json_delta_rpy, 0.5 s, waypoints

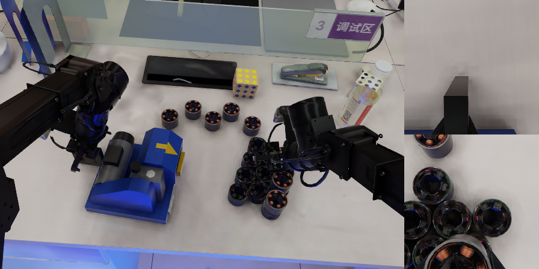R 386 -217 82, 47 3 -88, 7 -100 0, 43. L 421 213 60, 6 31 -95, 98 -19 0, 14. Camera 3 -2 715, 58 -5 -82, -3 -100 4

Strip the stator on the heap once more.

{"right": {"position": {"x": -7.2, "y": 69.0, "z": 13.0}, "rotation": {"roll": -0.2, "pitch": -0.8, "yaw": 36.0}, "grip": 0.32}, "left": {"position": {"x": -5.7, "y": -13.1, "z": -3.8}, "rotation": {"roll": -3.0, "pitch": 1.5, "yaw": -1.0}, "grip": 0.00}}
